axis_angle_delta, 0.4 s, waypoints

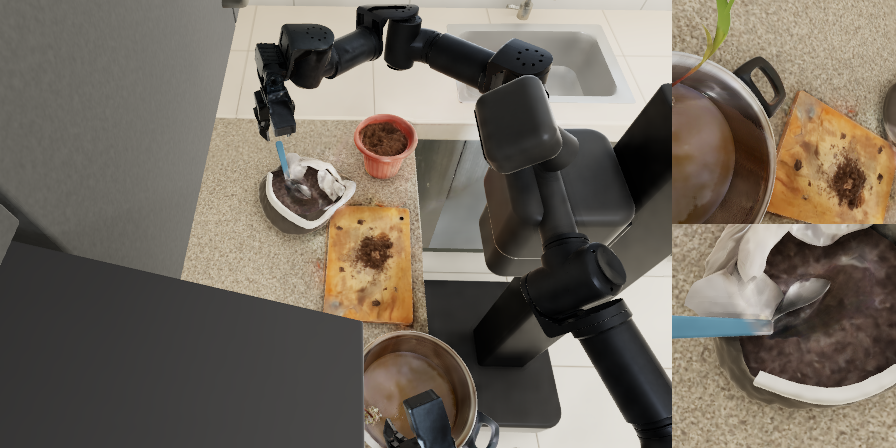R 547 -241 205, 3 -4 -100, 95 31 2, 44. L 273 432 245, 22 -61 -77, -94 -35 1, 41. Camera 383 551 1054, 1 -53 -85, -100 -2 0

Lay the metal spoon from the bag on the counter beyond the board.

right position: -0.2 -0.8 -8.2; rotation: -0.38 0.88 0.29 0.9; gripper: 4.4
left position: 0.0 -0.1 -0.1; rotation: 0.15 0.84 0.53 0.1; gripper: 4.0
